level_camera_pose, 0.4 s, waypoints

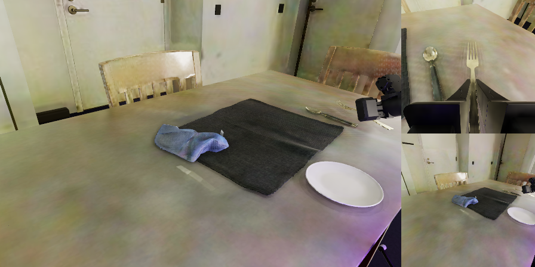R 504 299 722, -25 55 80, 96 2 29, 6. Camera 331, 2 47 88, 100 -3 0
R626575431475555580596502529006

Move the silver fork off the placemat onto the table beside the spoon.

R627577431474555579595502530000
